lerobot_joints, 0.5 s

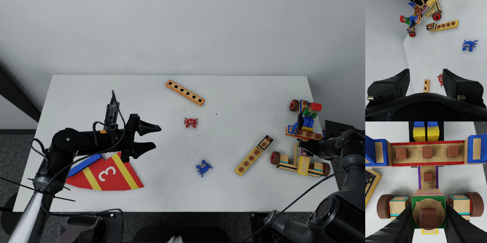R joints -35 82 -51 6 49 -25, 248 -448 115, 24 -5 -97, -24 -97 -1, 31. L joints -6 62 -51 -62 64 -32, 230 92 282, 29 -81 -52, -58 28 -77, 53. Camera -4 14 884, 42 -1 -91, 1 -100 1
{"right_j1.pos": -35.4, "right_j2.pos": 82.0, "right_j3.pos": -51.3, "right_j4.pos": 6.4, "right_j5.pos": 49.3, "right_j6.pos": -25.3, "right_grip.pos": 31, "left_j1.pos": -5.6, "left_j2.pos": 61.7, "left_j3.pos": -50.7, "left_j4.pos": -62.1, "left_j5.pos": 63.7, "left_j6.pos": -31.9, "left_grip.pos": 53}

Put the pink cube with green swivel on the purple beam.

{"right_j1.pos": -35.4, "right_j2.pos": 82.3, "right_j3.pos": -50.6, "right_j4.pos": 6.4, "right_j5.pos": 48.3, "right_j6.pos": -25.8, "right_grip.pos": 16, "left_j1.pos": -5.6, "left_j2.pos": 61.7, "left_j3.pos": -50.7, "left_j4.pos": -62.1, "left_j5.pos": 63.7, "left_j6.pos": -31.9, "left_grip.pos": 52}
